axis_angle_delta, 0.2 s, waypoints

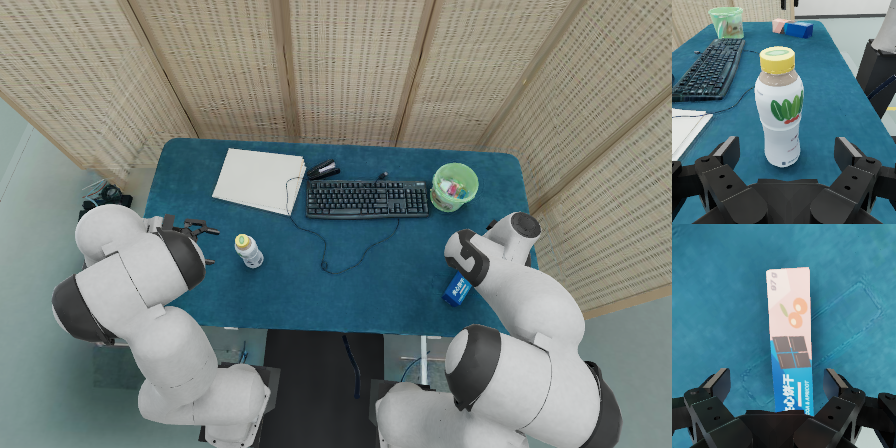R 421 -417 122, 1 0 -100, -58 -81 0, 85. L 387 371 148, 7 -87 -49, -100 -6 -2, 85. Camera 65 -10 1181, 39 2 -92, 10 -99 2

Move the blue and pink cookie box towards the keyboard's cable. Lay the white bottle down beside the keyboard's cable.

right position: 1.3 -1.1 -1.8; rotation: -0.07 0.09 0.99 3.7
left position: 1.0 -0.1 -6.2; rotation: -1.00 0.02 -0.04 14.3
